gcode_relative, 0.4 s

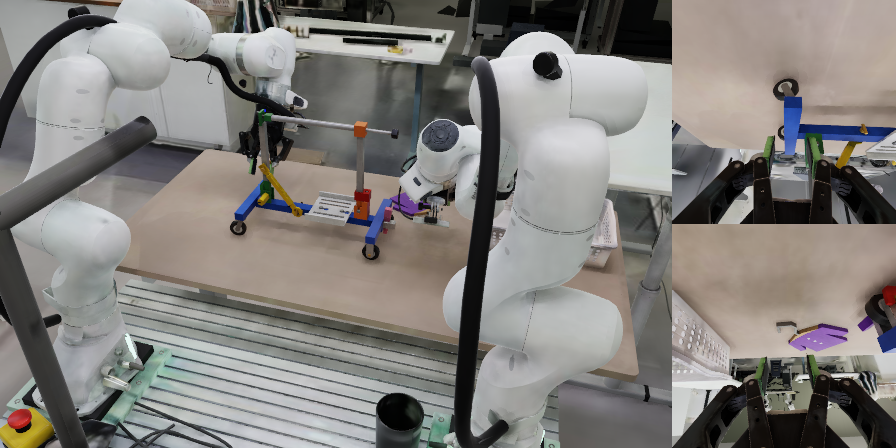R 526 -204 77, 62 4 -78, -8 100 -1, 48. L 482 233 109, -50 1 -87, -1 -100 0, 38. Camera -731 -326 829, 80 24 -55, 29 -96 0

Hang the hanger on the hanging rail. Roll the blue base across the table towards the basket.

T1 G91 G1 X4.7 Y0.7 Z-12.3 A0.2 B-1.1 C1.1 S47.9
T2 G91 G1 X0.0 Y0.0 Z0.0 A0.0 B0.0 C0.0 S37.5
